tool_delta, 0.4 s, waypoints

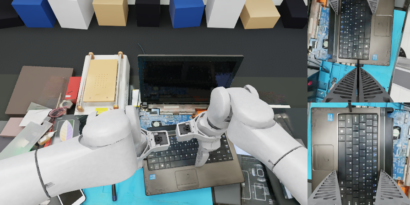R 142 709 204, -8 100 -1, -13 0 99, 119. L -51 656 153, 4 100 8, 18 7 -98, 2. Camera 752, 0 88 48, 100 0 0

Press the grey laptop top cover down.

R500500500501500500499 L500500506501501500498
